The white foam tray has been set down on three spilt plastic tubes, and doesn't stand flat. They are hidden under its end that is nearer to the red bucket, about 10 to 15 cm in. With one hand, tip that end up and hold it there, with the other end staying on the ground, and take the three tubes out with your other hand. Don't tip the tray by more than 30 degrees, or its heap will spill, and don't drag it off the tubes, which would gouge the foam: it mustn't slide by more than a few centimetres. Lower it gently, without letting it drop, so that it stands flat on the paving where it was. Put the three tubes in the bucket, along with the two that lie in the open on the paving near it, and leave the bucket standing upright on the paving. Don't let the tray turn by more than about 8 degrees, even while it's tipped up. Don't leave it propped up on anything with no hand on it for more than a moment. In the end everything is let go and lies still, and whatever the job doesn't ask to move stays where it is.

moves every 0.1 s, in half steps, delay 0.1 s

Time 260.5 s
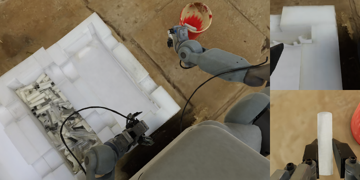C577 R544813389486582556597501523019e619710299 L516767277558565549564501423101e472726150

L495516493
L495514493
L495514493
L494514495
L494514495
L494514495
L494514495
L494514495
L497510495
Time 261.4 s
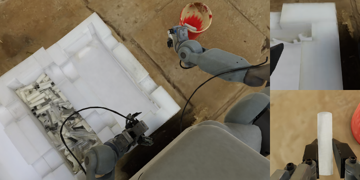C577 R544814389486582556597501523019e619710299 L515768277557566548564501423101e472726150

L500506497
L500504497
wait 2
R509454505496512499490
R518406510489524498490
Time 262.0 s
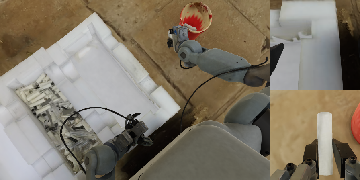C577 R545813388488583555598500522019e620710299 L515769276557567548564500423101e472725150

R516378527490526502490
R518382531492524503490
R538410538490524502490
R552426550489526501490
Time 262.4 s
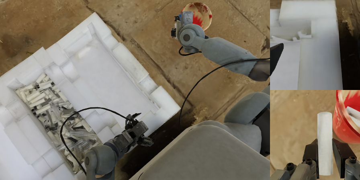C577 R550794390497588548600501503019e622706301 L515769276557567548564500423101e472725150

R564452555490524499490
R562472553494520500490e508464533
R566486549493520499490e510460535
R547490535497512497490
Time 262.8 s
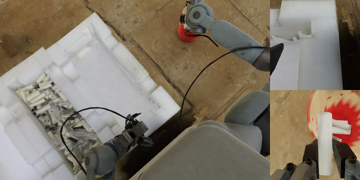C577 R562786399503591541599502487019e622702306 L515769276557567548564500423101e472725150

R544500532496512499490
R552508534492516501490
R553506540493518499490e494478529
R532530525492510501490e486484528
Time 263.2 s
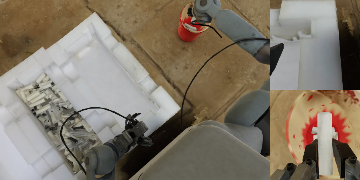C577 R570787404507593536598501479019e622700309 L515769276557567548564500423101e472725150

R518556513490502502490
R511560502489502501490
R507562501492502501490
R502564504492502503490e470506522
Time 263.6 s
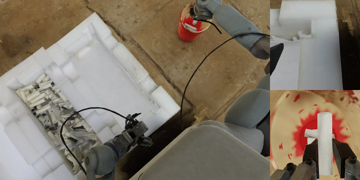C577 R574797407507595529597500476019e617700314 L515769276557567548564500423101e472725150

R504570498489502501490e469504524
R509568502490500499490
R504570501490500502490
R505570497490502502490
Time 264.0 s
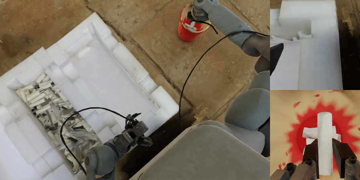C577 R573811407505597523597500476019e610702317 L515769276557567548564500423101e472725150

R506538502494504500518
R506510502497502500518e491492513
R503496505500500500516e502488510
R508496507501500498506
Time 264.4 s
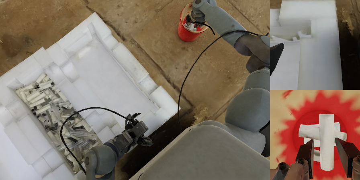C577 R573818406504598518597501476033e605704319 L515769276557567548564500423101e472725150

R505498504
R503496505
R503496505
R502496504
R503456505507502498500
R505414507514502496500
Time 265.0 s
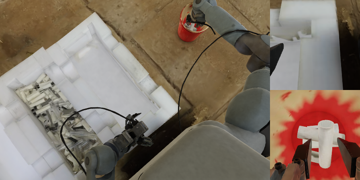C577 R574817406505598519597500475036e607703319 L515769276557567548564500423101e472725150

R501390508518498497500
R492390503518496497500
R492394501517498496500e557438499
R492394503515498497500e550434501
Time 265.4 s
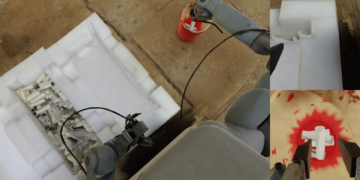C577 R575797407508595530597500474036e619694317 L515769276557567548564500423101e472725150

R504388495510496498540
R510386485503498500540
R508426494503498500540
R499474502503498500537
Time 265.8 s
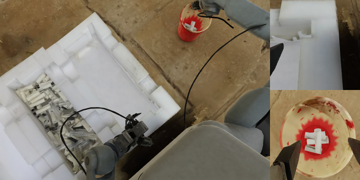C577 R576776406509593535597500475071e628681317 L515769276557567548564500423101e472725150

R497502495500500500525
R500500497500500500514
hold
hold
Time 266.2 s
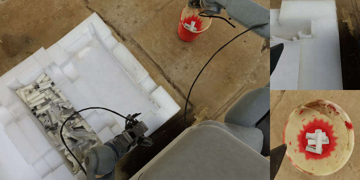C577 R576775406509593535597500475101e629679317 L515769276557567548564500423101e472725150

hold
hold
hold
hold
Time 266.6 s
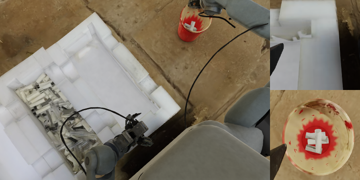C577 R576775406509593535597500475101e629679317 L515769276557567548564500423101e472725150

hold
hold
hold
hold
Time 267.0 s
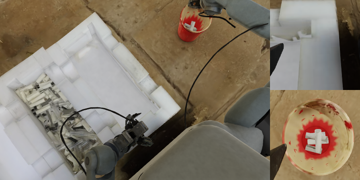C577 R576775406509593535597500476101e629678317 L515769276557567548564500423101e472725150

hold
hold
hold
hold
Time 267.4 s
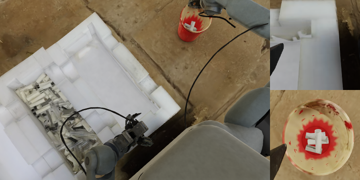C577 R576775406509593535597500475101e629678317 L515769276557567548564500423101e472725150

done
